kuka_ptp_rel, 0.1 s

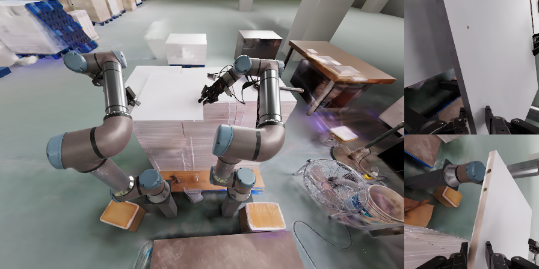R joints 79 -98 82 -40 -46 -44, 352 -20 67, -24 76 -60, -20 57 80, 27. L joints 108 -92 73 -40 -127 227, 326 352 70, -21 -69 -69, -22 -66 72, 29. Camera -340 -4 567, 66 -2 -75, -2 -100 1

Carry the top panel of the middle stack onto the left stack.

R: PTP_REL {A1 0.81, A2 0.06, A3 0.12, A4 -0.90, A5 0.41, A6 1.00}
R: GRIP(0.0)
L: PTP_REL {A1 0.64, A2 0.55, A3 -0.64, A4 0.48, A5 0.34, A6 0.67}
L: GRIP(0.1)
